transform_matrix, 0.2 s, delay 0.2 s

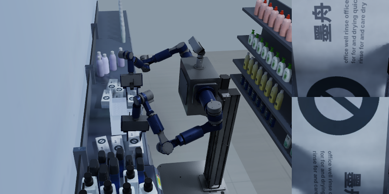R 414 -165 42, 0 26 -97, 100 0 0, 66. L 433 303 80, 7 -17 -98, -100 -1 -7, 67. Camera 490 1562 1227, -8 -82 -56, -99 10 0
right matrix: 0.006 1.000 -0.002 0.414 0.966 -0.005 0.257 -0.165 0.257 -0.004 -0.966 0.042; gripper: 0.066
left matrix: -0.005 -0.998 0.069 0.433 -0.985 -0.007 -0.172 0.303 0.172 -0.069 -0.983 0.080; gripper: 0.067

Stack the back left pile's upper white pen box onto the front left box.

right matrix: 0.003 1.000 0.005 0.414 0.966 -0.004 0.257 -0.165 0.257 0.004 -0.966 0.019; gripper: 0.052
left matrix: -0.004 -0.997 0.073 0.415 -0.986 -0.008 -0.167 0.307 0.167 -0.072 -0.983 0.052; gripper: 0.051
